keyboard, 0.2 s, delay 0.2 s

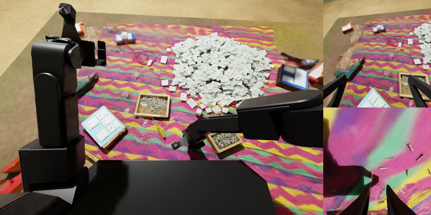R 139 717 200, 0 100 2, -41 -2 91, 25. L -240 305 386, -9 55 83, 99 15 1, 99. Base. Camera 751, 0 87 49, 100 1 0

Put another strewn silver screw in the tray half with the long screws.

R> d1 f1 L> x1
